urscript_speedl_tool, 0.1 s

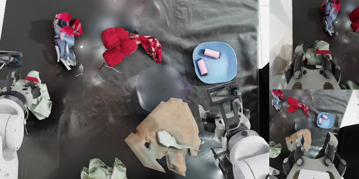R 196 959 194, -23 66 72, 95 0 30, 73. L -285 1041 276, 3 74 67, 100 0 -5, 31. Camera 1129, 0 97 23, 100 0 0

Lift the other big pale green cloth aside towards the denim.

speedl(in_tool([0.000, 0.000, 0.000, 0.00, 0.00, 0.00]), a=5) # right
rq_move(102) # right
speedl(in_tool([-0.023, -0.005, 0.106, 0.02, -0.31, 0.02]), a=5) # left
rq_move(255) # left
